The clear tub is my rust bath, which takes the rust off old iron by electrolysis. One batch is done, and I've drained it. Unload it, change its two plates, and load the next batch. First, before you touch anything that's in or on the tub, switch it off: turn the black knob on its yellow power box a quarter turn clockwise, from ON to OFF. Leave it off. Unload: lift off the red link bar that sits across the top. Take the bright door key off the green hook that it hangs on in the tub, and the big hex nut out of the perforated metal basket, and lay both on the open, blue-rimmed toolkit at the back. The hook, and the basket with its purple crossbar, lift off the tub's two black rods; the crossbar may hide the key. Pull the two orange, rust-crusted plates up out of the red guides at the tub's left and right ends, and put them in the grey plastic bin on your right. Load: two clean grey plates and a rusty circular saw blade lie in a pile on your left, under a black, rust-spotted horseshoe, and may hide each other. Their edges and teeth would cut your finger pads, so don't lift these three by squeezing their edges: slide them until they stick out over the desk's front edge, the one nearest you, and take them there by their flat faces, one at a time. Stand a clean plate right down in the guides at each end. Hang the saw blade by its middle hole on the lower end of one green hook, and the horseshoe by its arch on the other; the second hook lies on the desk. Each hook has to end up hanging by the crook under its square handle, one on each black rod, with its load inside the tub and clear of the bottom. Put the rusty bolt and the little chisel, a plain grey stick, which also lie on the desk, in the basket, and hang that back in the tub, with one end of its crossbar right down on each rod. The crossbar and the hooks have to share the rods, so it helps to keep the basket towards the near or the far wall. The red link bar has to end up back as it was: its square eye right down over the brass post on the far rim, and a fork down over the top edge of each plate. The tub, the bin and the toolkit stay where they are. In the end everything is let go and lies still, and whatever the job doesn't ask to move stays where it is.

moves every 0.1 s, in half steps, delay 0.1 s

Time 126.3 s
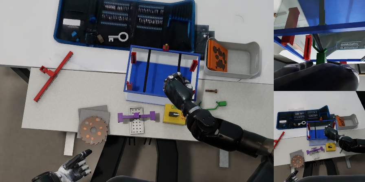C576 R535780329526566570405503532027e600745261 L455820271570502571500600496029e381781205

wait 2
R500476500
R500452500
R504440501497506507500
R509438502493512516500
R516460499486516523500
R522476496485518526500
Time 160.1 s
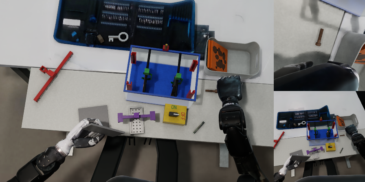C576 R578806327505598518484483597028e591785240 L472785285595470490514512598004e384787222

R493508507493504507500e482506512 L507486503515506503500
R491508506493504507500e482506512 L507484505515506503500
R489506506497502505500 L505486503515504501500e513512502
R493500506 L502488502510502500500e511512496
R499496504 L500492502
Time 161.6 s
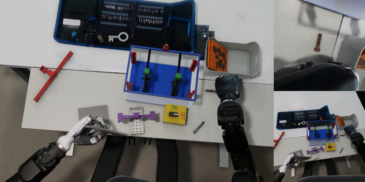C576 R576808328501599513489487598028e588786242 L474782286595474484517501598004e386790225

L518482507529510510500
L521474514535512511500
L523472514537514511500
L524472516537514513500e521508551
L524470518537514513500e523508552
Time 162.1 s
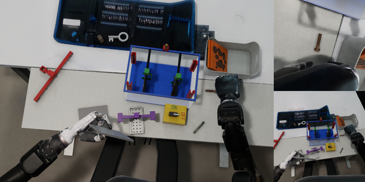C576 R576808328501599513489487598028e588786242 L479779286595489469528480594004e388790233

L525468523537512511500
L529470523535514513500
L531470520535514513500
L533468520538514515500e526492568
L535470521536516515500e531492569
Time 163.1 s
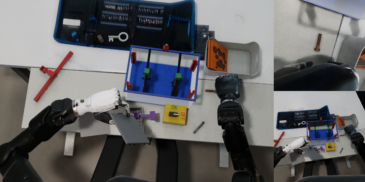C576 R576808328501599513489487598028e588786242 L493768295580541456560446558004e398784263

L545466530536512515500
L547466529538512517500
L547466529536512517500
L549464531536512517500
L550466533536512517500
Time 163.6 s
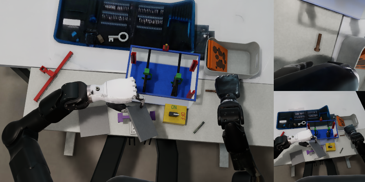C576 R576808328501599513489487598028e588786242 L504764302566566465575443535004e408774280

L552464532536512517500
L552466534536510517500
L554466534536510515500
L554468534536510515500
L556470533536508517500
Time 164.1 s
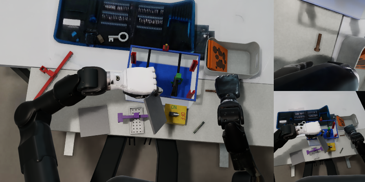C576 R576808328501599513489487598028e588786242 L515759310551584483586450511004e421761293

L556470533538506517500
L555468531538508517500e552420532
L554472532536506515500e546416527
L552470536538504515500
L552474534540504514500
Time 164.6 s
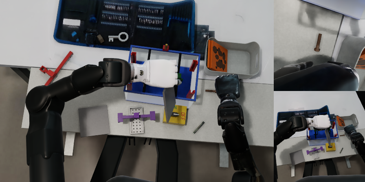C576 R576808328501599513489487598028e588786242 L526756320536593510593464494004e433746300

L555476530539504512500
L552480526537502511500e544432507
L550482524537502513500e542432506
L543482528539500512500
L544482526538498508500
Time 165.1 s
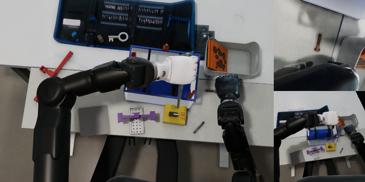C576 R576808328501599513489487598028e588786242 L537754328524588541597481484004e444733303

L541492520538496508500e538460498
L538498515536496507500e534458497
L524494507524500505500
L521494504521500504500
L518496510527496503500
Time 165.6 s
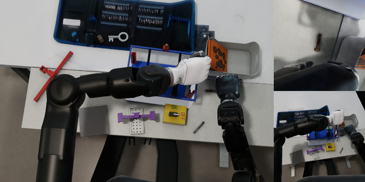C576 R576808328501599513489487598028e588786242 L544753334516574565598492484004e452727303

L517504505523496503500e520486498
L515510501515498503500e518486496
L513506503515500501500
L511506504512498500500
L511512502511498502500
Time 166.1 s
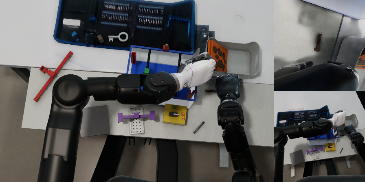C576 R576808328501599513488487598028e588786242 L547754336513562578599496487004e456726302

L509512502509498502500
L504508501
hold
hold
hold
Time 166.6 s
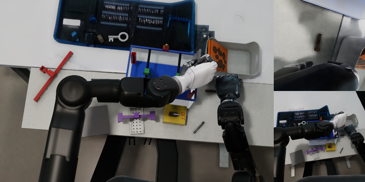C576 R576808328501599513488487598028e588786242 L548757336511559580599498487004e457727302

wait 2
L506502501499502496500
L510506498499502494500
L510508498497502495500
L511512496497504495500
L511510496499504494500
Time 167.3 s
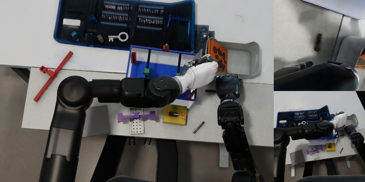C576 R576808328501599513488487598028e588786242 L550757336514558580599495487004e458728302

L507508496
L505512497
L504514497
L502512498
L502512498498502498500
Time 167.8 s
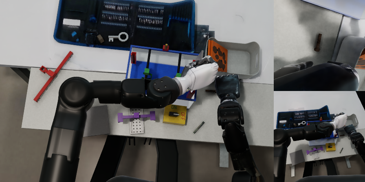C576 R576808328501599513488487598028e588786242 L551759336515558580599494486004e458731302

L502514498496502499500
L502512498
L504514497494500499500
L503516495492502500500
L503514495494502499500
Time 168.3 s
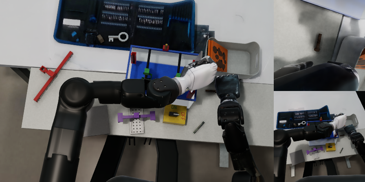C576 R576808328501599513488487598028e588786242 L551761337515559579599493486004e458732302

L502518498494502501500
L500500500500500500500
L500500500
hold
L500504498
R482514502 L500494498
R466528503 L501482496500502502500
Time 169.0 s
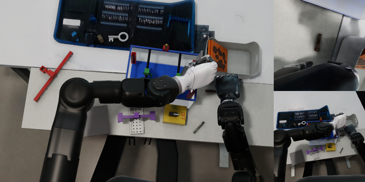C576 R576808328501599514489487598028e588786242 L551761337516560578599491487004e458732302

R467526501 L499486496
R477532499 L501482496502502500500
R487536498 L503482493
R491540494 L504480491500504500500
R491528494e478520492 L503486493
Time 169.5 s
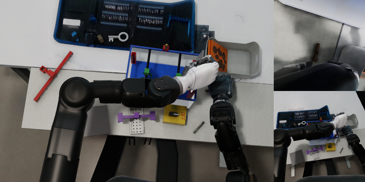C576 R571814330501599514488486598028e584788242 L551759336516559579599492486004e459731302

R495524497e478518492 L500492500
R495526497
R497526496
R499520496
R499516496498500500493
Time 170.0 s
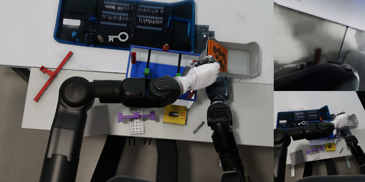C576 R570819329501599514488486598028e581791241 L552757335516559579599493485004e459730302

R499514496498500500493
R499516496500500500489
R499516496500500500491
R499516496498500500485
R500512498498500500488e487508497
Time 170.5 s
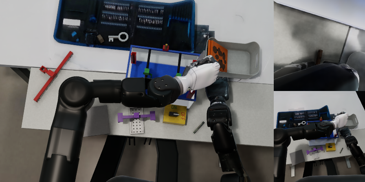C576 R571821329501599514489486598011e580792240 L552757335517559579599492485004e458729302

R500508498e487508497
R497510495
R497508495
R497508495
R497508496
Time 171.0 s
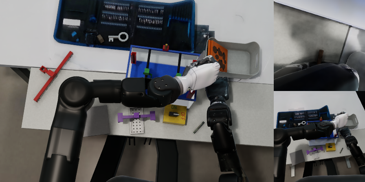C576 R571821330500599514489486598007e579793240 L552757335517560579599492485004e458729302

R497508496
R499508496
R499508496
R499508494
R499508496
R499506496
R499506496
R499506496
R499506496
R499506496
R499506496
R499506496
R499504496
R499504496
R500504498
R500504498
R500504498
R500504498
R502504498
R502504498
R502504498
R502504498
R502484498
R502464498
R503448493507496493497
R505436495518492486497
R507446482524486479497
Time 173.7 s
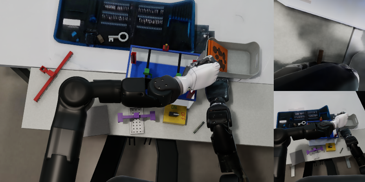C576 R570818327503599513487488598006e580793239 L552757335517560579599492485004e458729302

R511466465525484472497
R508478449523480471497
R504482440519478472497
R497482435517476472497
R489482435515474472497
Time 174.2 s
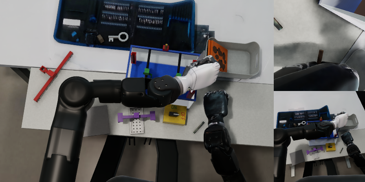C576 R571813316522593531467477592006e587795225 L552757335517560579599492485004e458729302

R473480438513472475497
R461478441512472479497
R470482463510480488497
R465482470508480488497
R451474469509474486497
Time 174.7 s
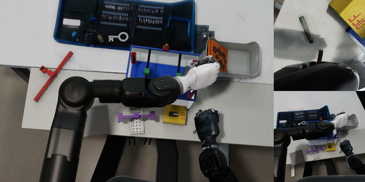C576 R564812302531585542445480581006e592796212 L552757335517560579599492485004e458729302

R452474473508476490497
R450474478508478490497
R440472478508474490497
R439474480507476493497
R440472484509476492497
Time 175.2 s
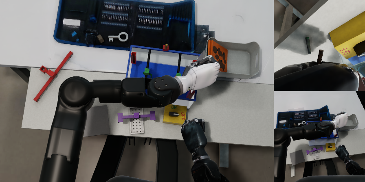C576 R552810294530581550428485568006e593795209 L552757335517560579599492485004e458729302

R432472485509472492497
R434472489509474494497
R434468495509472496497e508486541
R427468494509470496498e511482553
R439466500511474496498
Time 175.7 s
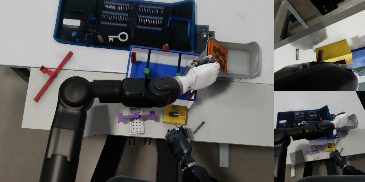C576 R536810288524578557414491550006e592795213 L552757335517560579599492485004e458729302

R439466502509472496498
R429468500509468496498
R441468502510474498498e506476560
R440472504510470498498e510468569
R434470507511464496498
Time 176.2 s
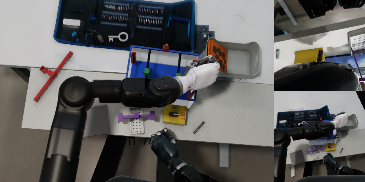C576 R522808286515576563404494529006e592792223 L552757335517560579599492485004e458729302

R455472509510476498498
R461478510508476498498e508464558
R453482508508470498498e511456565
R464476514510476498500
R473476516510478500500
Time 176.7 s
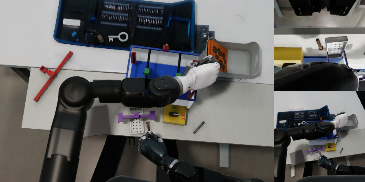C576 R511807286501574568400497505000e593786235 L552757335517560579599492485004e458729302

R472482512508476500500
R500500500500500500500
R500500500500500500500
R491494496501494504500
R492486502503496504500
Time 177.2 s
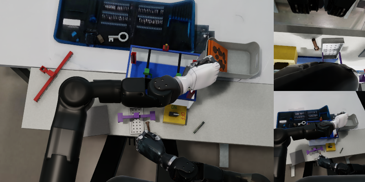C576 R508808286497573568400498497000e593784238 L552757335517560579599492485004e458729302

R497484505
R495484505
R488484511507488503500
R480486514509480502500
R483484516510482500500
R491484514508488500500e507468533
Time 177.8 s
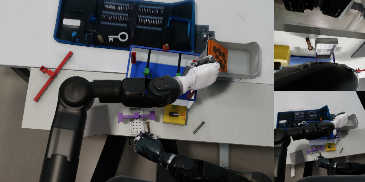C576 R505808287490572568401497489000e594782240 L552757335517560579599492485004e458729302

R488484513508488500500e507466535
R487482517508486500500
R485480515509484502500
R487482515509486502500
R492482512507492503500
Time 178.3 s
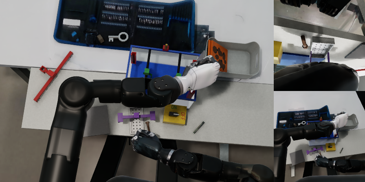C576 R503809288484570569403499477000e594778245 L552757335517560579599492485004e458729302

R496480509505496503500
R495480505505498503500
R497482505505498503500
R496482503
R497482505
R497482505
R497482505
R497482505
R497482505
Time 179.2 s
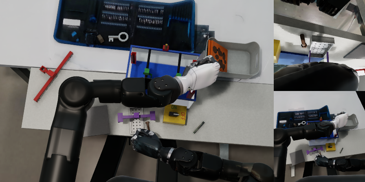C576 R502809289482570569403500476000e594777246 L552757335517560579599492485004e458729302

R496486503
R496490503
R498494500
R498496500
hold
R498496500
R498496500
R498496500
hold
R524496497500500500514
R549496492500500500509
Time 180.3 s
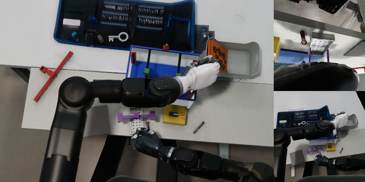C576 R503807290481569570403499475001e595776246 L552757335517560579599492485004e458729302

R568500492500502498517
R564502493500502498515
R556504493500502498508
R546504495
R534502495
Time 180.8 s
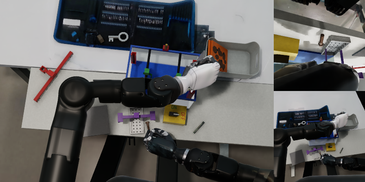C576 R515806288481568571403500474015e604770240 L552757335517560579599492485004e458729302

R528502496498502500510
R522502496498502500510
R522502496500502500507
R518502496
R518502496
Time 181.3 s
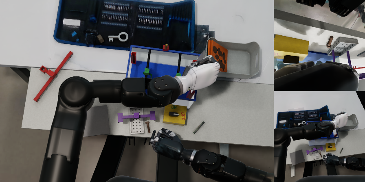C576 R520806288481568571403499475021e608768237 L552757335517560579599492485004e458729302

R518502496
R516502497
R510504498
R504504497
hold
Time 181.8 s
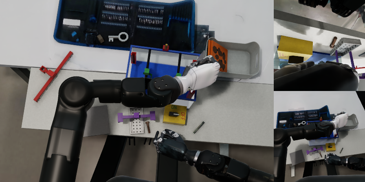C576 R523806287481568571403499475022e610766235 L552757335517560579599492485004e458730302

hold
L498506498
L494510499502500498499
L492512500
L494516501
L498516500
L500514500
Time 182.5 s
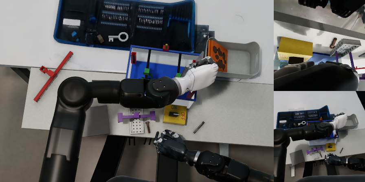C576 R523807287481568571403499475022e610767235 L551759335517559579598492484004e457731302

L500516498
L500516498498500500499
L501514496
L502514498496502501499
L500518498492502502499
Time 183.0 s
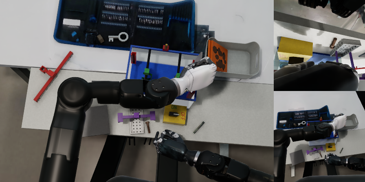C576 R523807287481568571403499475022e610767235 L550761335517559579598492485004e457732302

L500514498
L500512502496500501499
L501516504494500501499
L499516504
L499516504494500501499
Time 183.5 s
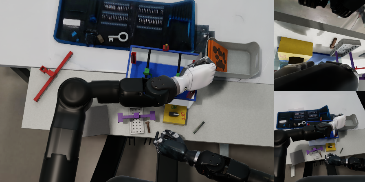C576 R523807287481568571403499475022e610767235 L550763336517562576598491485004e457733302

L500500500500500500499
L500500500
hold
L500504500
L498504500
R487508507496490501500 L498490500
R476518511495480503500 L498476500504500501499
R467524519493476504496 L498466502508500500499
